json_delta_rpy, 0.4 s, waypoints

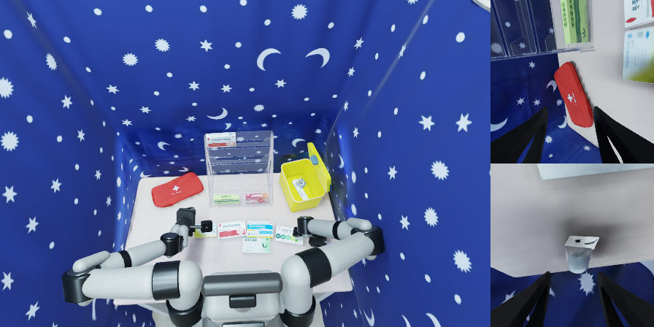R 264 -370 60, -15 -42 -89, 95 -31 -2, 52. L 361 196 211, 72 -16 -68, -67 10 -74, 50. Camera -122 0 1321, 55 -3 -84, -5 -100 0

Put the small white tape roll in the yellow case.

{"right": {"position": {"x": -1.2, "y": -8.7, "z": -8.5}, "rotation": {"roll": -0.4, "pitch": -0.8, "yaw": 0.1}, "grip": 0.59}, "left": {"position": {"x": 0.0, "y": -0.1, "z": 0.1}, "grip": 0.55}}
